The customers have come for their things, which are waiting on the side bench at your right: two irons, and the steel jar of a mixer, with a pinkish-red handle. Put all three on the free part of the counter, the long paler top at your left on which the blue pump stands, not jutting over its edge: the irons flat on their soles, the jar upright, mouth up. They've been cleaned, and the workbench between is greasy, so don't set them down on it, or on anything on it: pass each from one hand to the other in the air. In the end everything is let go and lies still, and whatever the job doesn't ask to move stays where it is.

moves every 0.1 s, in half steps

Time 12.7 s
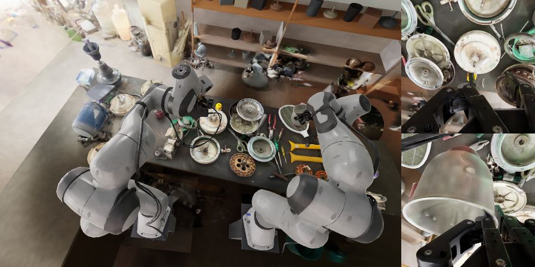C560 R637709400476589540429512431009e593628272 L512693400524594524403520517042e442629277

R428492499498468498492 L567498517492502495500
R428492497500468498492 L569498515492502497500
R428494497500468498492 L571496517492502497500
R428496497498466498492 L569496517492504497500
R430496499498468498492 L567496517492504497500
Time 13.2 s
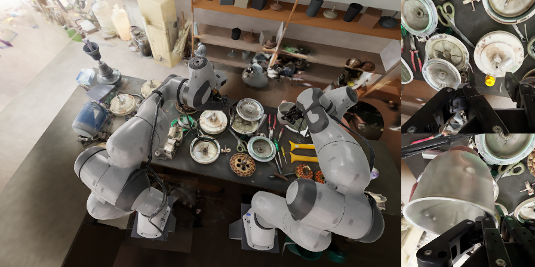C560 R619708399468590530453513413009e593628271 L530693405527595517405524518042e448628291

R428496501498468498492 L569498515492502497500
R428498499500468498492 L569496515494502496500
R428500499498466498492 L569498517492502497500
R430500499500468498492 L567496517492502497500
R430500501498468498492 L569496517492504497500
